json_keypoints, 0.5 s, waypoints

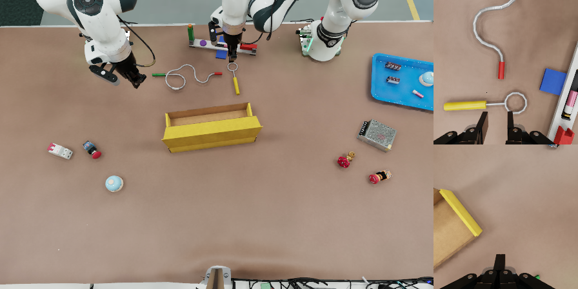R 340 -281 243, 0 1 -100, -47 -88 -1, 1. L 122 75 119, -2 -1 -100, -99 -10 2, 28. Camera 875 20 1044, -35 -1 -94, 0 100 -1
{"right": {"points": [339.9, -282.0, 363.1, 344.9, -272.2, 243.2, 335.1, -290.5, 243.1]}, "left": {"points": [124.1, 76.4, 239.4, 98.0, 72.6, 119.9, 145.9, 77.5, 119.0]}}

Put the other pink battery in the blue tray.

{"right": {"points": [340.0, -282.1, 363.2, 344.8, -272.6, 243.3, 335.4, -290.2, 243.2]}, "left": {"points": [-26.3, 77.8, 210.9, -49.6, 82.1, 90.8, -2.2, 73.9, 90.9]}}
